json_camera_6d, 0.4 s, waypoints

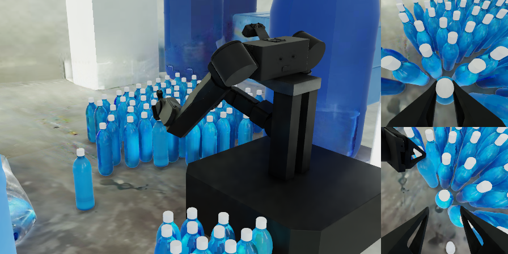R 49 -73 2100, -59 59 55, 47 -31 83, 63. L -155 -48 2128, -27 34 90, 94 -12 33, 29. Camera 954, 0 -94 -34
{"right": {"position": [0.049, -0.073, 2.100], "rotation": [-0.655, -0.749, 0.096, 0.471, -0.306, 0.827], "gripper": 0.063}, "left": {"position": [-0.155, -0.048, 2.128], "rotation": [-0.216, -0.934, 0.286, 0.938, -0.117, 0.327], "gripper": 0.029}}

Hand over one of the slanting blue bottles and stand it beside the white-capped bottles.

{"right": {"position": [0.049, -0.073, 2.100], "rotation": [-0.655, -0.749, 0.095, 0.471, -0.306, 0.827], "gripper": 0.064}, "left": {"position": [-0.158, -0.080, 2.126], "rotation": [-0.198, -0.953, 0.228, 0.942, -0.120, 0.314], "gripper": 0.000}}
